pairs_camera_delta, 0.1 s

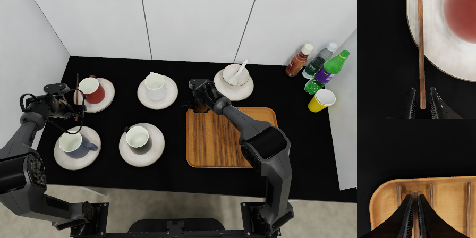R 88 -41 905, 1 19 98, 100 1 -1, 5. L -419 -23 869, -6 11 99, 98 -16 7, 15. Camera 832, 0 -44 -90

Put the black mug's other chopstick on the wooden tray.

R: position x=+2 y=+0 z=+3 rotation rx=-0.2 ry=-0.3 rz=+0.2 grip=-5 | L: position x=+0 y=+0 z=+0 grip=+1
